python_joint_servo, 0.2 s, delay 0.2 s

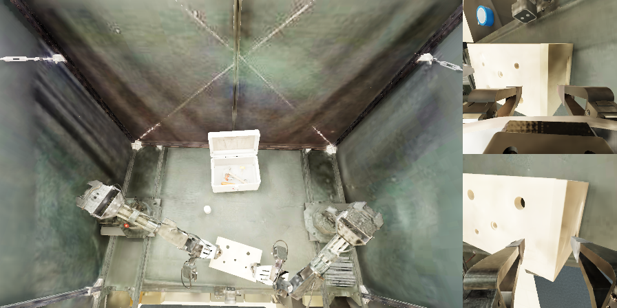R joints 46 8 16 -36 64 163, -209 -108 138, 29 44 -85, -12 -86 -49, 54. L joints -24 -2 31 6 30 77, -154 72 135, -16 -49 -86, 22 83 -52, 51. Camera -175 8 1137, 44 0 -90, 2 -100 1
right.servo_j([0.794, 0.143, 0.283, -0.628, 1.109, 2.852])
right.gripper.move(0.054)
left.servo_j([-0.414, -0.043, 0.537, 0.104, 0.520, 1.345])
left.gripper.move(0.051)

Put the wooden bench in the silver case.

right.servo_j([0.771, 0.159, 0.250, -0.632, 1.113, 2.836])
right.gripper.move(0.055)
left.servo_j([-0.411, -0.026, 0.503, 0.111, 0.527, 1.336])
left.gripper.move(0.052)
